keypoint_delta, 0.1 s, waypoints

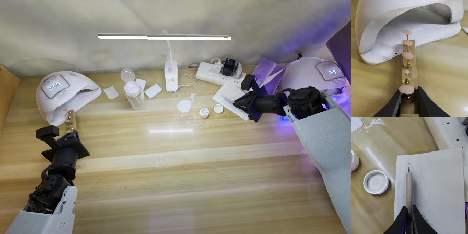R 227 527 272, -51 76 40, 62 -1 79, 8. L -344 529 155, -30 48 83, 94 1 33, 19. Camera 559, 0 92 38, 100 -1 0

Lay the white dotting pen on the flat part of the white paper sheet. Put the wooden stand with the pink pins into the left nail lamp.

R500511499505500507496500495 L482496548498498499508499504
